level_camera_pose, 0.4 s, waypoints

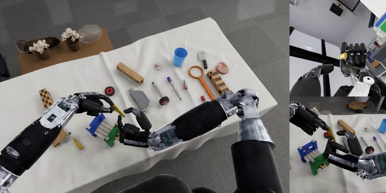R -68 579 227, -67 -20 72, -69 53 -49, 17, tips 27 23 142, 16 62 140, 2 26 75, -14 30 76, -32 34 79. L -99 581 250, 95 28 -13, -7 62 78, 9, tips -15 32 138, -5 65 134, 6 33 70, 22 35 69, 39 39 69. Camera 764, 1 89 45, 100 -1 0
R483645307433480572431553451017t500500500i500500500m500500500r500500500l500500500 L475645313595528487493562578009t500500500i500500500m500500500r500500500l500500500

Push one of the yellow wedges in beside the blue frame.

R487641303433480572431553450023t500501500i500499500 L475645312595528487492562578000
